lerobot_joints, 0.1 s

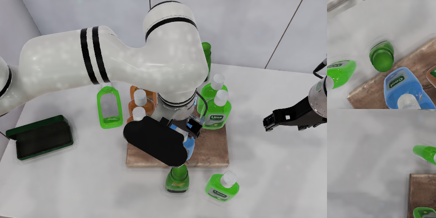R joints 70 67 -111 -104 -94 -108 67, 329 -170 298, 18 1 -98, -7 100 0, 56. L joints -84 -86 131 83 100 86 -49, 349 27 225, 15 -8 -99, 52 86 1, 47. Camera 102 55 764, 48 2 -88, 4 -100 0
{"right_j1.pos": 69.7, "right_j2.pos": 67.2, "right_j3.pos": -110.6, "right_j4.pos": -104.0, "right_j5.pos": -93.5, "right_j6.pos": -107.7, "right_j7.pos": 67.3, "right_grip.pos": 91, "left_j1.pos": -83.9, "left_j2.pos": -86.4, "left_j3.pos": 130.9, "left_j4.pos": 83.3, "left_j5.pos": 100.0, "left_j6.pos": 86.3, "left_j7.pos": -49.0, "left_grip.pos": 75}

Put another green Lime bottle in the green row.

{"right_j1.pos": 72.6, "right_j2.pos": 75.7, "right_j3.pos": -116.1, "right_j4.pos": -112.6, "right_j5.pos": -96.6, "right_j6.pos": -106.4, "right_j7.pos": 81.6, "right_grip.pos": 91, "left_j1.pos": -83.5, "left_j2.pos": -78.9, "left_j3.pos": 126.8, "left_j4.pos": 86.9, "left_j5.pos": 94.8, "left_j6.pos": 90.5, "left_j7.pos": -46.8, "left_grip.pos": 90}
